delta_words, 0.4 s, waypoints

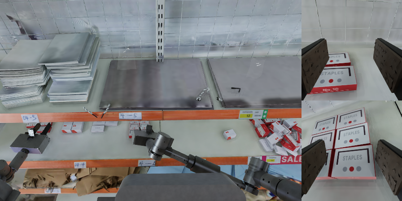R -53 877 598, -18 59 79, 96 29 0, 56. L -598 859 628, 11 13 98, 99 -6 -11, 51. Camera 918, -2 73 68, 100 3 0

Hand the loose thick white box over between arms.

R right 9 up 24 near 6 tipaway 3 ccw 1 tipright 1 close 1 L close 1
